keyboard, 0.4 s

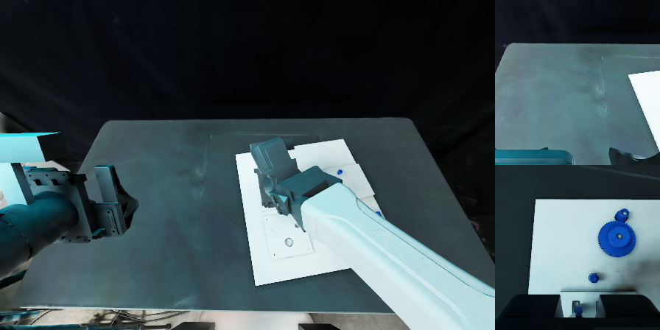R 53 497 191, -8 86 51, 99 0 16, 6. L -243 319 109, -1 67 75, 100 1 1, 74. Camera 552, -2 86 51, 100 2 0

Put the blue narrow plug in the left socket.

R> a2 f6 s1 e1 l1 x6
